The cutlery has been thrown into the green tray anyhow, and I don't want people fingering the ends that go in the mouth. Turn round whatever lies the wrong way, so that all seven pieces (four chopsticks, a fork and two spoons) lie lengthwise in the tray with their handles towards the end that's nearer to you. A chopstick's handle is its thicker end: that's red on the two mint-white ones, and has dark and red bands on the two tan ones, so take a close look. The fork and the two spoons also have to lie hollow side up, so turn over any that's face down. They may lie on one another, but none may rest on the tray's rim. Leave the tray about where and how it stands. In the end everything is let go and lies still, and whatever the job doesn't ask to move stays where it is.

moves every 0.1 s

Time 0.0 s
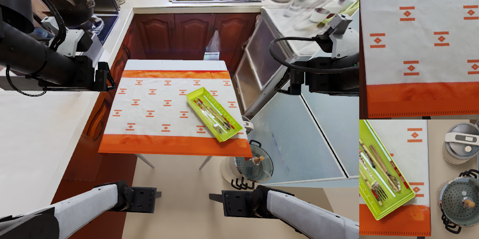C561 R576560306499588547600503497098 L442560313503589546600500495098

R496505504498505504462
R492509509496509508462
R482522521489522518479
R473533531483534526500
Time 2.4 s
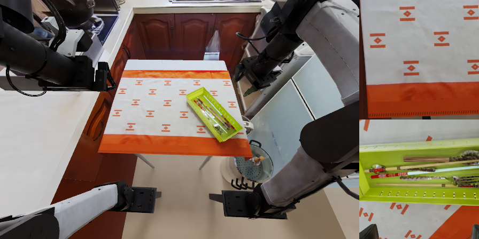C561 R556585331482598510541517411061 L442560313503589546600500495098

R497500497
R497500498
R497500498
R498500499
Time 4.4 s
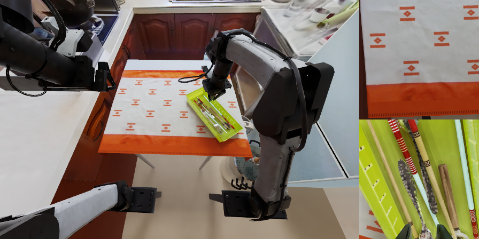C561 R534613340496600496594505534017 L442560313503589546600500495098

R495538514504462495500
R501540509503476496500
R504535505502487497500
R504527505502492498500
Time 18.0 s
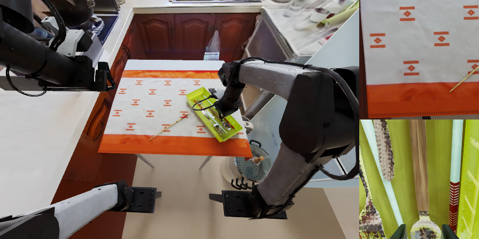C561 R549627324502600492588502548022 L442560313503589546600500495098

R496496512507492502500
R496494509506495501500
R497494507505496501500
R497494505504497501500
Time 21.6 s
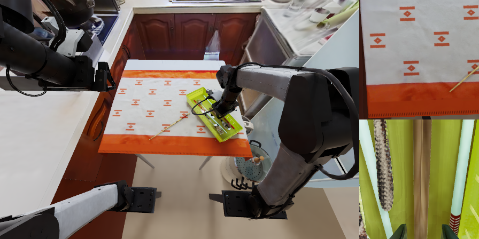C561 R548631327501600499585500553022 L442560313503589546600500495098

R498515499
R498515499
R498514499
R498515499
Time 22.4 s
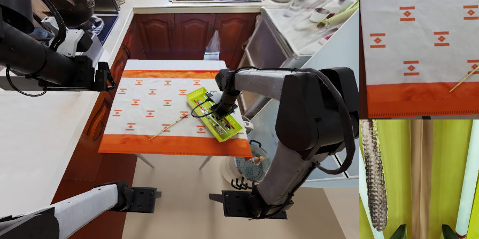C561 R548634327501600499585500553022 L442560313503589546600500495098

hold
R500500500
hold
R500500500500500500478
R500500500500500500478
R500500500500500500492
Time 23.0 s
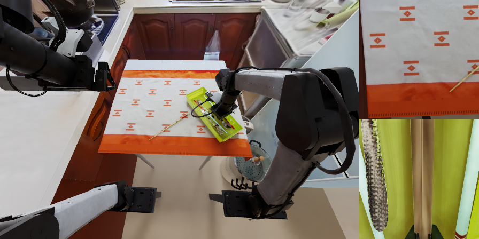C561 R548634327500600499585500553007 L442560313503589546600500495098

R500500500500500500494
R500500501500500500494
R500500501500500500494
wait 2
R500491501
R500483501
R499461501
R499441501
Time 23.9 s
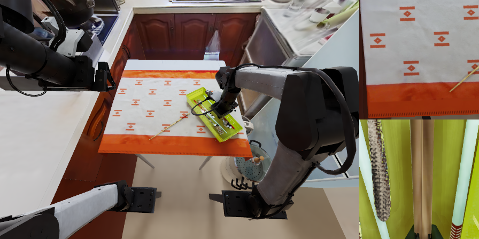C561 R548630328501600498585500553007 L442560313503589546600500495098

R491434494501491500494
R483435485501481500494
R466456469498462499494
R452475460497447498494
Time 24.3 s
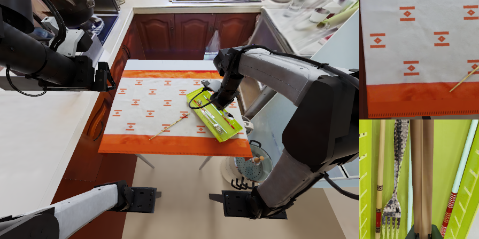C561 R540614326500600502571499571007 L442560313503589546600500495098

R444488456497436498494
R442493456498430498494
R444495458499429498494
R445495460499428499494
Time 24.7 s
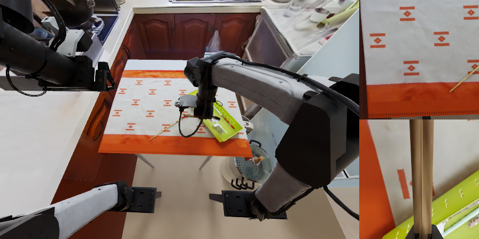C561 R522613315501600499517500599007 L442560313503589546600500495098

R456504466500438499494
R466514473499448499494
R482531485500467499494
R492544494500481500494
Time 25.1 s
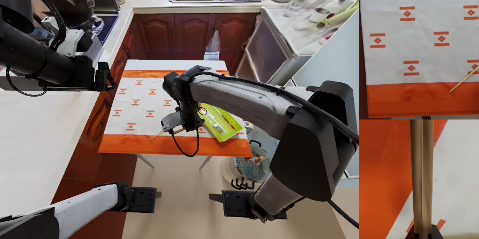C561 R508617305502600499459501591007 L442560313503589546600500495098

R498547499500491500494
R497541503500496500494
R496529505
R496522505
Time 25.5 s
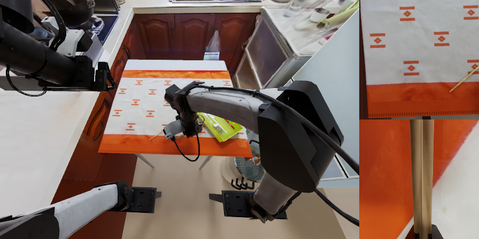C561 R508629305502600499455502589007 L442560313503589546600500495098

R498519502
R500519501
R501517500
R501514499
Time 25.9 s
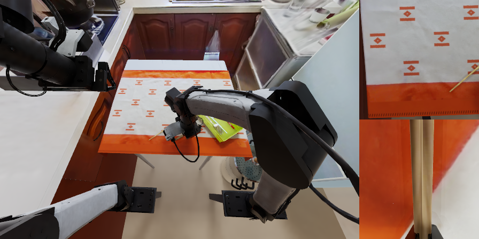C561 R507633306501600500454501589007 L442560313503589546600500495098

R501510498
R502507497
R503507497
R503506496
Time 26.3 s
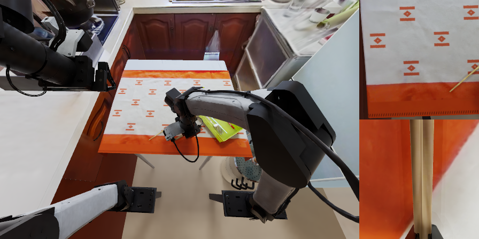C561 R507634306500600500454500589007 L442560313503589546600500495098

R503506496
R503506496
R504506496
R504506496
R504506496
R503506496
R503506496
R503505496
R503505497
R503505497
R503504497
R502504497
R502504497
R502504497
R502504497
R503504497
R503504498
R502503498
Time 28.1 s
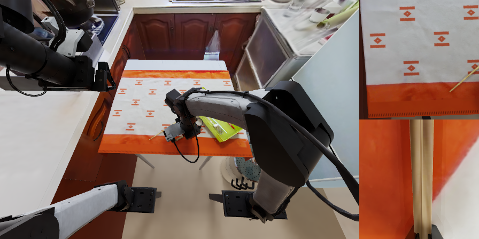C561 R507635305501600499454501589007 L442560313503589546600500495098

R501502498
R501501498
R501501499
R502501499500500500514
R502501499500500500511
R501501499500500500508
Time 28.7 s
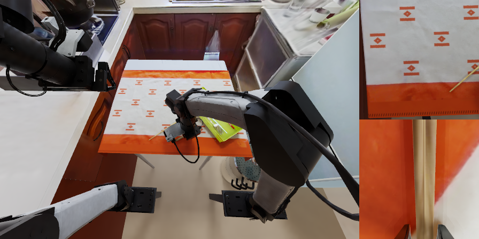C561 R507635305501600499454501589018 L442560313503589546600500495098

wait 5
R500490500
R500480500
R501460501500501500500
R501439503500502500500
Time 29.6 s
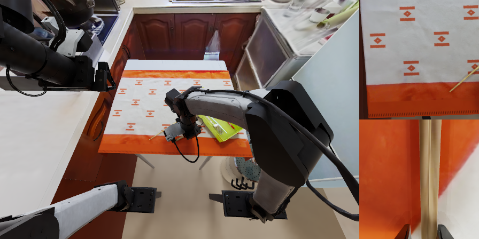C561 R507632305503600498454503589017 L442560313503589546600500495098

R506435516501515501500
R514441525501528501500
R528463539499547499500
R534480548497560499500
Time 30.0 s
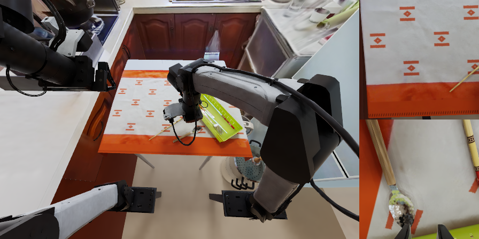C561 R510615317499600503481497598017 L442560313503589546600500495098

R535495554496569498500
R534502555495573499500
R530500552496570499500
R527497549497567500500
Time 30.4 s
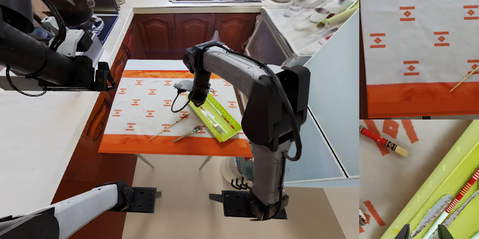C561 R521616338501600501547499588017 L442560313503589546600500495098

R520502533497552500500
R514510517497538499500
R507522502496523499500
R502529500498513499500
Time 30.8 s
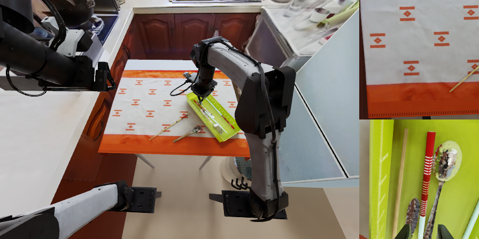C561 R526620344502600498576500565017 L442560313503589546600500495098

R500528500499507500500
R499523504501505501500
R497512507503503501500
R497506507503502501500
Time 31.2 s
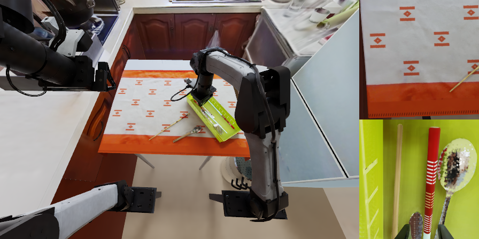C561 R526627343502600497578500563017 L442560313503589546600500495098

R497502506502502501500
R498501504
R498501503
R499501503
R499501503
R499501503
R498501503
R498501503
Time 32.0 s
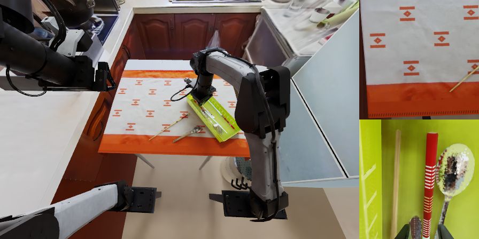C561 R526627344502600498578500562017 L442560313503589546600500495098

R498501503
R499500503
R499500503
R499499503
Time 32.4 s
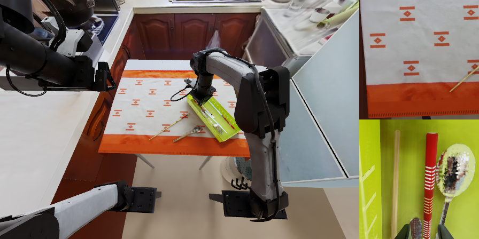C561 R526628344502600497579500562017 L442560313503589546600500495098

R498499503
R498499503
R499499503
R499499503
R499499503
R498498503
R498498503
R498498503
R499499503
R499498503
R499498502
R499502502
R500504501
R500506500501502500500
R501508498
R502509498
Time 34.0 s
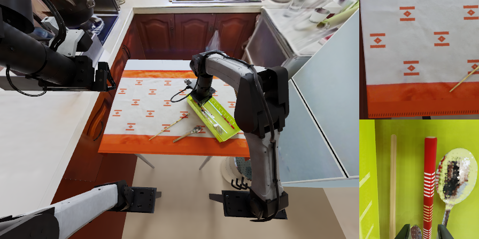C561 R526630344502600498579500561017 L442560313503589546600500495098

R502507499
R501506499
R500506500
R500505500
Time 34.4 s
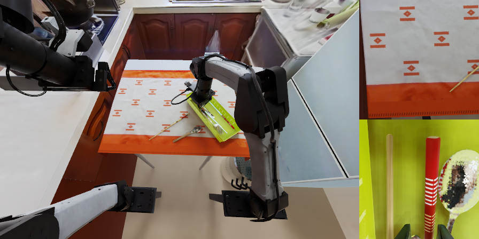C561 R526632344502600498580500561017 L442560313503589546600500495098

R500505500
R500506500
R500507500
R501508500
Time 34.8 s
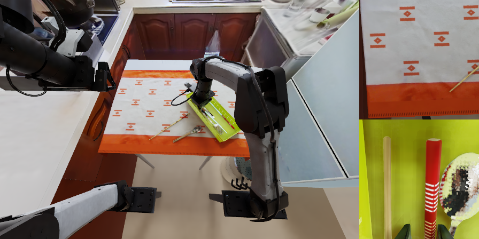C561 R526634344502600498580500561017 L442560313503589546600500495098

R501509499
R501510498
R501512497
R500500500
hold
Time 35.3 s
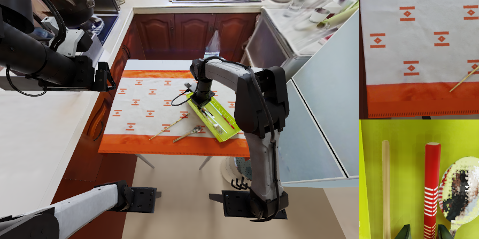C561 R526634344501600499580500561017 L442560313503589546600500495098

R500499500
hold
hold
R500501500500500500495
R500503500500500500495
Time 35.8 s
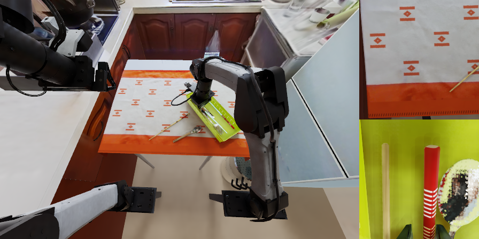C561 R526634344501600499580500560014 L442560313503589546600500495098

R500504500
R501505500
R501507499
R501508499
R500508499
R500508499
R501508499
R501508499
R501508499
R500508499
R500508499
R500508499
R501508499
R501508499
R500500500
hold
R500499500
hold
R500499500500500500487
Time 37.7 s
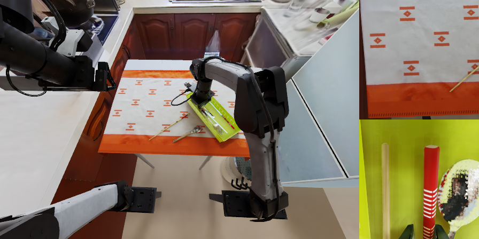C561 R526634344501600499580500560009 L442560313503589546600500495098

R500499500500500500487
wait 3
R501497500
R501494500
R501477500
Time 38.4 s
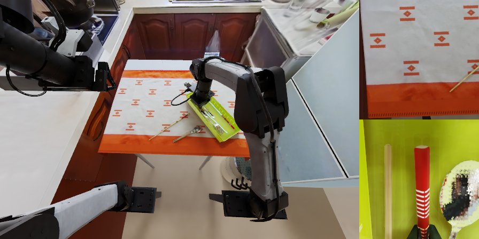C561 R526634344501600499580500560005 L442560313503589546600500495098

R500459501
R500441500
R501432497
R498446486497511499496
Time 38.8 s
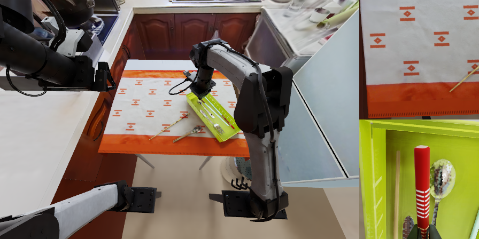C561 R524618348499600504580498560005 L442560313503589546600500495098

R495462476495522499496
R488484464493541499496
R478489459494556500496
R472486459498568500496
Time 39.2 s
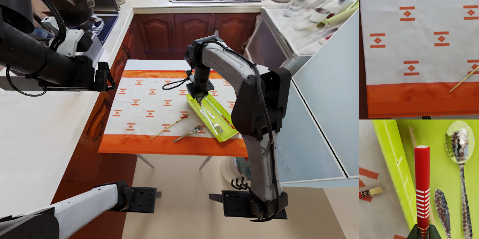C561 R521617341502600496594500534005 L442560313503589546600500495098

R469477463503575501496
R469473468506579501496
R469474471507582501496
R473486476506574501496
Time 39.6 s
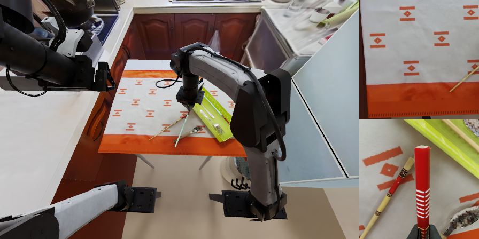C561 R509616328503600495590495457005 L442560313503589546600500495098

R477497478505566501496
R486514486504547502496
R492525495505531503496
R495523502506517504496
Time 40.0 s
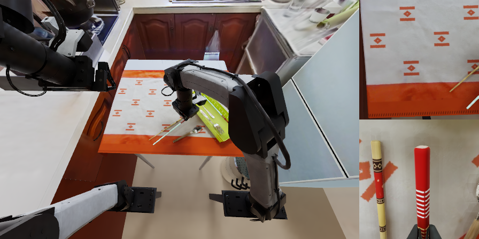C561 R506627321506600492563490423005 L442560313503589546600500495098

R494517507507509505496
R492508510507505505496
R493504508506503504496
R495504505504502503496
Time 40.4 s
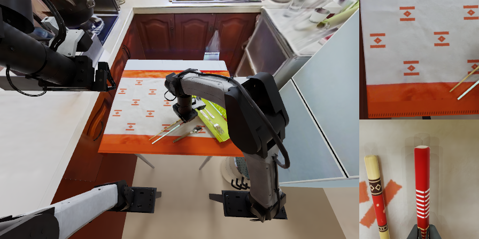C561 R505633323503600496558495419005 L442560313503589546600500495098

R498506502503501502496
R499504501
R499503500
hold
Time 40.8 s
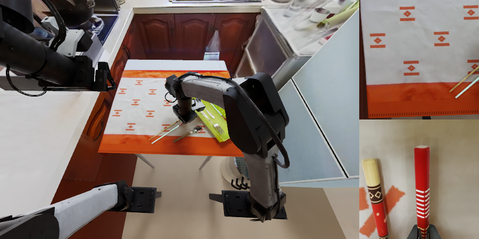C561 R504635323501600497558497419005 L442560313503589546600500495098

hold
R502499499
R502499499
R502499499
R502499499
R502499499
R502499499
R502499499501500499519
R502499499501500499519
R501499500501500499514
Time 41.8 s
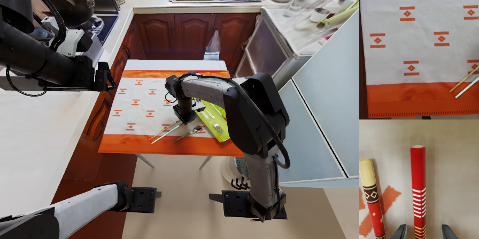C561 R505635323501600497558497418022 L442560313503589546600500495098

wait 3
R501499501
R501498501
R500482501501494500500
R499466500501489500500
R496461500502471500500
R494460498501455500500
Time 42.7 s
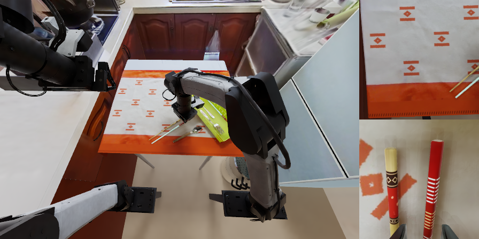C561 R503631324501600498568498427022 L442560313503589546600500495098

R494470494501440500500
R494476492500430500500
R494481492500425500500
R492481494501422500500
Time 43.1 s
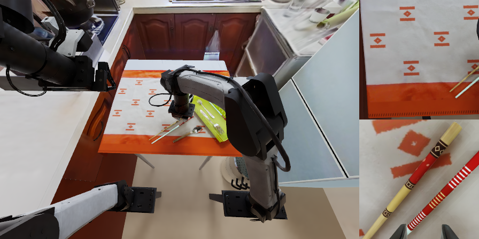C561 R501628322502600497598498481022 L442560313503589546600500495098

R490482496501420501500
R490484496501420501500
R490486496501419501500
R491489496500419501500
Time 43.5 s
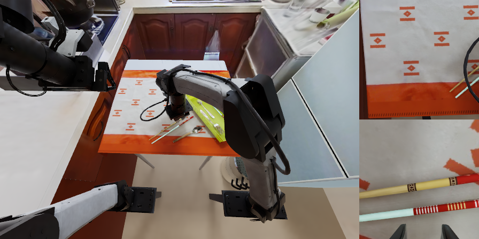C561 R498626321502600498589499545022 L442560313503589546600500495098

R491490496500419500500
R490491496500419500500
R490493495500419500500
R490495494499419500500
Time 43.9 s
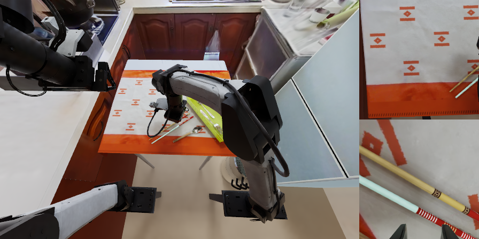C561 R495625320502600500525500597022 L442560313503589546600500495098

R490499494498422500500
R490503495498424500500
R492505495498438500500
R493504496499452500500
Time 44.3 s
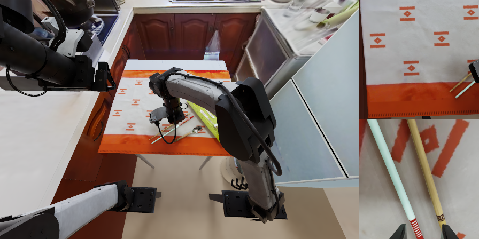C561 R494627319503600499465502594022 L442560313503589546600500495098

R494501497499469501500
R496499497499482501500
R498499497498490501500
R499499496498494500500
